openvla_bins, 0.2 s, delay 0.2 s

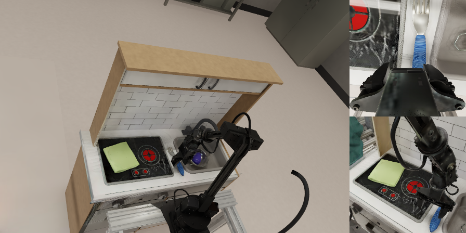R 18 176 1073, -41 65 64, 80 -8 59, 49. Camera 916, 41 -62 -67

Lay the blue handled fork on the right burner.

132 129 129 129 128 128 224
